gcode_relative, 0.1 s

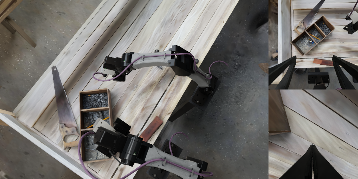R 464 -15 66, 28 10 -95, 51 -86 6, 0. L 277 270 314, 48 -1 -88, -1 -100 0, 90. Camera 162 256 1169, 15 -22 -96, -84 -55 0

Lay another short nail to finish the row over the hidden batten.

T1 G91 G1 X9.1 Y-5.6 Z-0.3 A-1.2 B-1.2 C2.2 S0.0
